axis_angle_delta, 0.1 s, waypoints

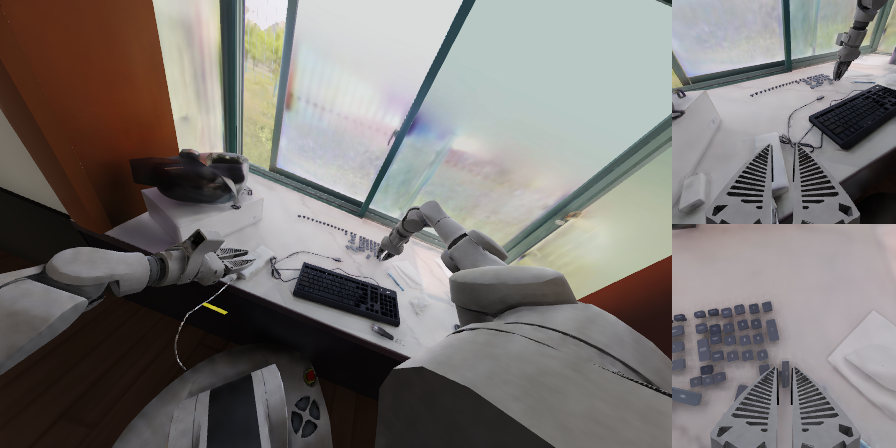R 456 -692 19, 19 -20 -96, -72 -69 0, 19. L 473 -59 128, 42 -75 -52, -89 -45 -7, 31. Base. Head -29 44. Camera 51 -3 653, 63 -51 -59, -40 -86 31

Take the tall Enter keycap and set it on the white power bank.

right position: 0.0 -0.3 0.0; rotation: -0.86 0.14 0.49 0.3; gripper: 1.5
left position: 0.0 0.0 0.0; gripper: 3.2
base: 0.0 0.0 0.0
